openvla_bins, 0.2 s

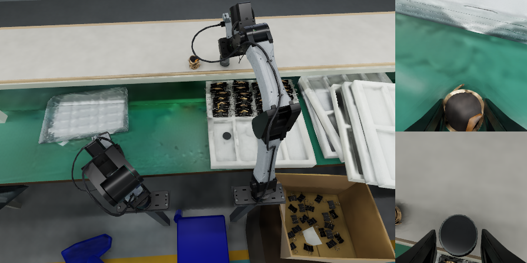R 111 -312 836, -18 -20 96, 96 -24 13, 46. L -385 87 985, -29 -18 94, 90 -39 20, 41. Camera 918, 0 -48 -88

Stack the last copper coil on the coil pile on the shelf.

134 152 110 127 129 129 120 131 115 101 124 132 130 93
